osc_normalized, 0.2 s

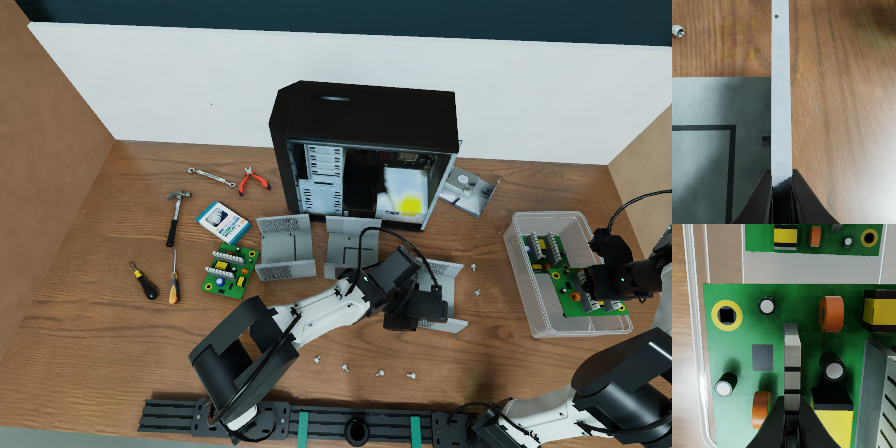R 283 -467 168, 21 3 -98, 10 -100 -1, 6. L 222 -124 102, -4 -67 -74, -99 12 -6, 9. Camera 6 48 870, 50 3 -87, 6 -100 0

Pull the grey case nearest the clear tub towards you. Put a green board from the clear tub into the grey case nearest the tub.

[0.000, 0.000, 0.000, 0.000, 0.000, 0.000, 0.99, 0.000, -0.004, 0.000, -0.008, -0.008, -0.003, 0.98]
